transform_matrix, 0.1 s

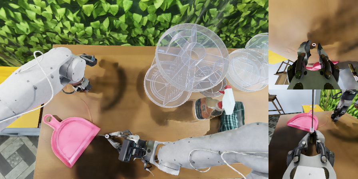R 298 57 60, 31 94 -16, 95 -30 6, 14. L 517 183 13, 0 -1 -100, -42 -91 1, 21. Camera 299 7 720, 29 -7 -96, -1 -100 7
right matrix: -0.006 0.952 0.306 0.298 0.169 -0.301 0.939 0.057 0.986 0.057 -0.159 0.060; gripper: 0.014
left matrix: 0.908 -0.420 -0.003 0.517 -0.420 -0.908 -0.007 0.183 0.000 0.008 -1.000 0.013; gripper: 0.021

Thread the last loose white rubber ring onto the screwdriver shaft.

right matrix: -0.006 0.952 0.306 0.298 0.168 -0.301 0.939 0.057 0.986 0.057 -0.158 0.060; gripper: 0.000
left matrix: 0.908 -0.420 -0.001 0.518 -0.420 -0.908 0.000 0.183 -0.001 0.001 -1.000 0.011; gripper: 0.007
